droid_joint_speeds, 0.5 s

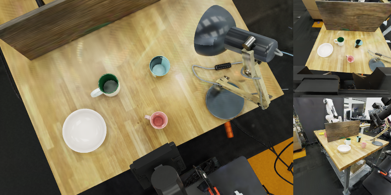R joints 0 73 71 -41 0 -1, 336 -4 272, 72 -1 -70, 0 -100 1, 74. Camera 388 -4 1135, 13 -7 -99, -48 -88 0

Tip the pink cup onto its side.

[-0.11, 0.00, -0.49, 0.61, 0.02, 0.03, 0.00]
